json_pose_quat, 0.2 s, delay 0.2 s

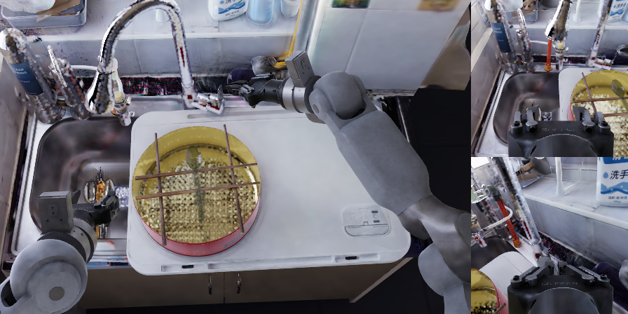R 786 44 100, 50 68 -54, 71 -68 -20, 8. L 494 303 200, 72 1 -70, 1 -100 0, 59. Camera 95 64 1095, 46 -2 -89, -5 -100 0
{"right": {"position": [0.786, 0.044, 0.100], "rotation": [0.266, -0.824, -0.300, -0.400], "gripper": 0.008}, "left": {"position": [0.494, 0.303, 0.200], "rotation": [0.003, -0.921, -0.002, -0.389], "gripper": 0.059}}

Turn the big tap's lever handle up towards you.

{"right": {"position": [0.748, -0.032, 0.134], "rotation": [0.240, -0.813, -0.303, -0.435], "gripper": 0.060}, "left": {"gripper": 0.060}}
